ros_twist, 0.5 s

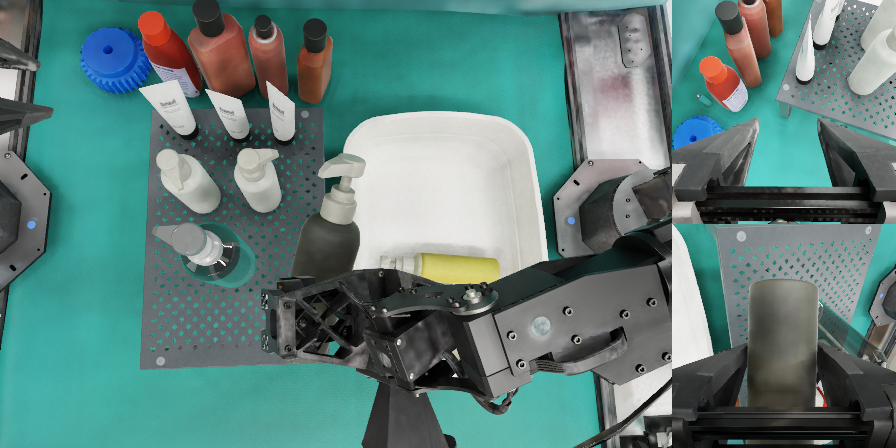R -120 -9 254, 11 45 -89, -8 89 44, 51. L 80 261 278, 26 -68 -68, -93 -36 0, 46. Camera -127 -8 691, 18 -5 -98, 0 -100 5

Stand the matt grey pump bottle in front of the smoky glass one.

right_twist: {linear: {x: -0.067, y: 0.038, z: -0.015}, angular: {x: -0.10, y: -0.65, z: 0.22}}
right_gripper: {position: 0.011}
left_twist: {linear: {x: 0.000, y: 0.000, z: 0.000}, angular: {x: 0.00, y: 0.00, z: 0.00}}
left_gripper: {position: 0.047}
